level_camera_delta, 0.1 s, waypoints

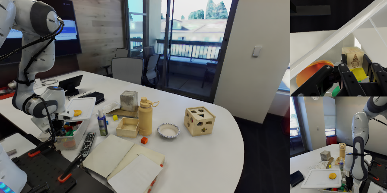R -535 605 653, -22 97 -5, -81 -16 56, 31. Camera 643, 0 44 90, 100 1 0

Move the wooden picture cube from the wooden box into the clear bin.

R502498500500500500513
